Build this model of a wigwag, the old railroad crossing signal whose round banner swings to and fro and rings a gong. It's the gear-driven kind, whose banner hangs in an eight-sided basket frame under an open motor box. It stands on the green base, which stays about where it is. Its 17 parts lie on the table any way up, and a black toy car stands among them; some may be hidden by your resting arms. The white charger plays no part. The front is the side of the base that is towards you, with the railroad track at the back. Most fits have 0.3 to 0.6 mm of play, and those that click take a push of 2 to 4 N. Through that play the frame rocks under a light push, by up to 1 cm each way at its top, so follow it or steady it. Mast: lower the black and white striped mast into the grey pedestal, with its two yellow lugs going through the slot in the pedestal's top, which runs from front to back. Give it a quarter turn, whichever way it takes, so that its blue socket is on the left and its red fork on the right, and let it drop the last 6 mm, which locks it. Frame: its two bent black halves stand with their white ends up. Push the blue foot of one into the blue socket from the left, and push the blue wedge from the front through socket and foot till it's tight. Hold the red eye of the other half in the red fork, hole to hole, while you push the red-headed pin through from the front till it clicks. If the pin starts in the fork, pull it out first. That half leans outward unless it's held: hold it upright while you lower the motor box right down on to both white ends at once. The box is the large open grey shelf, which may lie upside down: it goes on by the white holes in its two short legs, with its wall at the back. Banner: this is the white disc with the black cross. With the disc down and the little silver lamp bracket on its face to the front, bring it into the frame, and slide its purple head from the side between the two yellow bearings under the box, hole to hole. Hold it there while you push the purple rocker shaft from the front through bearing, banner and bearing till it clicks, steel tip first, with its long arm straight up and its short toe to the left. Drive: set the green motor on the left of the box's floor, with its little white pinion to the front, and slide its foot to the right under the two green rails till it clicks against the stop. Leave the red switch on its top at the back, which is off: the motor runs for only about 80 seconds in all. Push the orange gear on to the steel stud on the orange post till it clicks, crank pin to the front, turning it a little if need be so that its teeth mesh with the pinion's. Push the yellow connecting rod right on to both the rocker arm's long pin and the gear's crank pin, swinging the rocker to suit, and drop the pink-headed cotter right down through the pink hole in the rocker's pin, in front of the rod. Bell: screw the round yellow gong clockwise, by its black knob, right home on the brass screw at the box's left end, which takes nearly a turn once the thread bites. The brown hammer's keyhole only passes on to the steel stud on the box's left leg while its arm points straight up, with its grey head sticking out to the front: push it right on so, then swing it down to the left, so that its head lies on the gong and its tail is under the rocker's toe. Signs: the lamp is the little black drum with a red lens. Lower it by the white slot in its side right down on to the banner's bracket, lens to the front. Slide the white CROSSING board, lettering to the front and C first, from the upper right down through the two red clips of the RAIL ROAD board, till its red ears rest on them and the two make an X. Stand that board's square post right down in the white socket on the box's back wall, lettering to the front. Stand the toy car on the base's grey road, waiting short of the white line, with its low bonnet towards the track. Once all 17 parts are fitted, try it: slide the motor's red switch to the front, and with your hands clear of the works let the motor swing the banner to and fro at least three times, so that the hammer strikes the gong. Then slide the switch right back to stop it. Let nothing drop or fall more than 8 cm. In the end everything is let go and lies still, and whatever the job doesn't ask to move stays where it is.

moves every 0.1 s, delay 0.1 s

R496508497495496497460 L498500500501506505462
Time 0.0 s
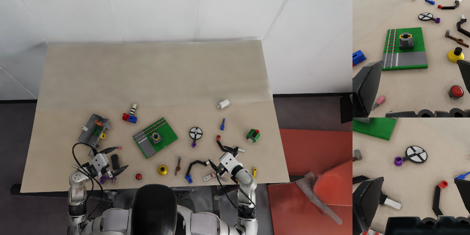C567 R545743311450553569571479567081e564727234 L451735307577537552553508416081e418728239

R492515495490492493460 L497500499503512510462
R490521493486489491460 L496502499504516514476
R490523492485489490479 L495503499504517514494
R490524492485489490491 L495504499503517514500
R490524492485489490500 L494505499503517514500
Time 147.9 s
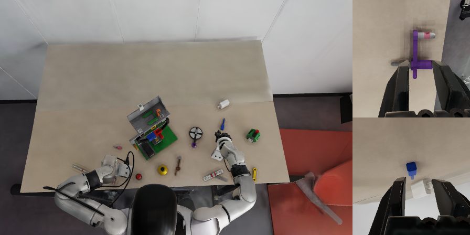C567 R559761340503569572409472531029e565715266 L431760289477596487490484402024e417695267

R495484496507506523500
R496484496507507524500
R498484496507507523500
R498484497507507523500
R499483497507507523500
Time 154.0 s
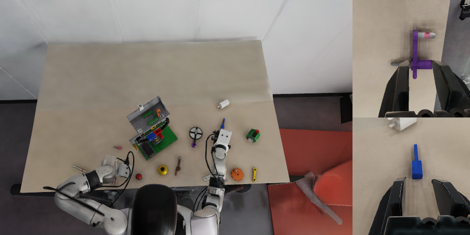C567 R558766345522551583596501474029e541742261 L431760289477596487490484402024e417695267

R501500508
R502501508
R503501508
R503501508
R503500508
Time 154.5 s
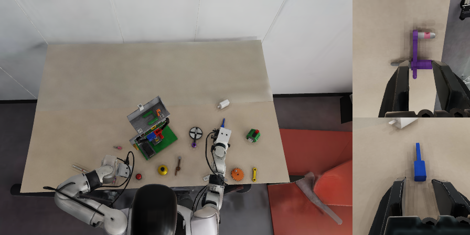C567 R558768347521552583596502474029e540741263 L431760289477596487490484402024e417695267

R503500507
R503499507
R503499507
R503499507
R503499507
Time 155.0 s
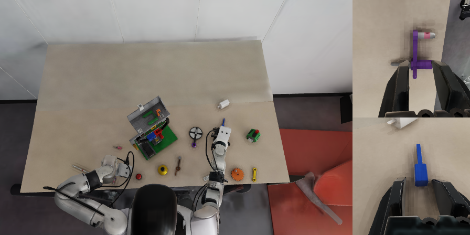C567 R559769350522551583596502474029e540740265 L431760289477596487490484402024e417695267

R503499505
R502499504
R502499502
R502499501
R502499501
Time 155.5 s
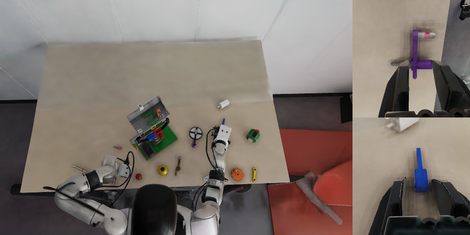C567 R559769351522551584596502474029e540739267 L431760289477596487490484402024e417695267

R502499501
hold
R501499501500501499471
R500499501500501499471
R499499501500500499484
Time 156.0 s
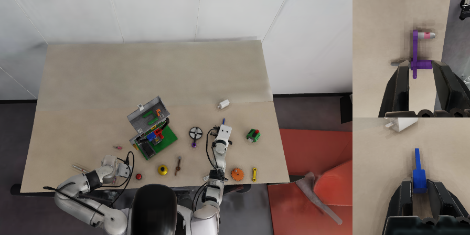C567 R560769351523551583596501473015e540739267 L431760289477596487490484402024e417695267

R499499501501500500487
R498499501501500500487
R498499501501500500487
hold
hold
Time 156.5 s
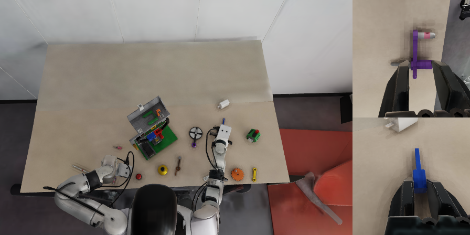C567 R559769351523550583596501473013e540739267 L431760289477596487490484402024e417695267

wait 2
R500490498500499501490
R499481495499498503490
R496479488498497507490
R495482482497496511490
R491487476496493515490
R488490474495492518490
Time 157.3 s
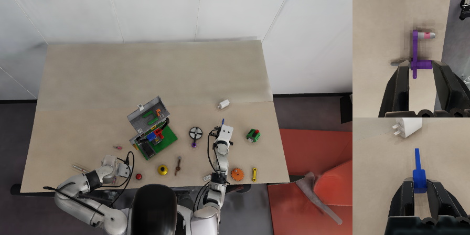C567 R557762346513554583597510479013e542740263 L431760289477596487490484402024e417695267

R484493472495491520490
R482493472495491521490
R481494473495490521490
R480493474494490521490
R478494474494490521490
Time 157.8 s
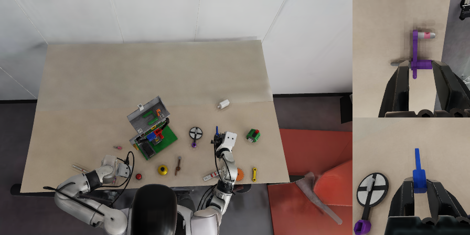C567 R548758335484559579592537491013e545741259 L431760289477596487490484402024e417695267

R477495474494490522490
R475495475494491521490
R473495476494490522490
R471494478495490522490e500501497
R470493480495490522490
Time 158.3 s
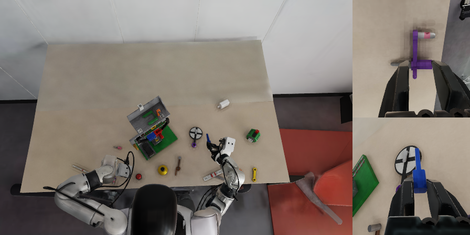C567 R537755326456556570578563499013e545742258 L431760289477596487490484402024e417695267

R467493481495490522490
R467493481494489522490
R465493482495489523490
R463493483495489523490
R462492485495490522490
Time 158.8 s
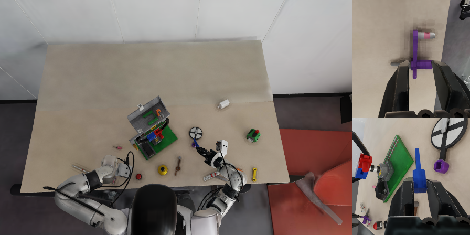C567 R525752320434545560558581503014e545742257 L431760289477596487490484402024e417695267

R462492485494489522490
R461491487494489522490
R460492488494489522490e496503496
R458491490495490522490e496502497
R458491492495490522490
